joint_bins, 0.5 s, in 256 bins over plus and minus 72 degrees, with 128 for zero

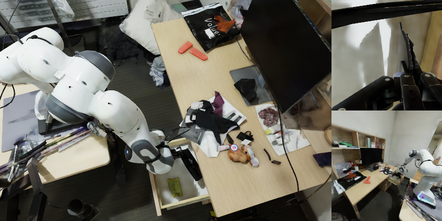R joints -58 61 13 -104 124 153 -87, 476 -389 -71, 71 -6 -70, 71 5 71, 7. Camera 308 -645 1024, 14 43 -89, 95 -30 0

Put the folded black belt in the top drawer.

132 137 128 140 127 130 131 0
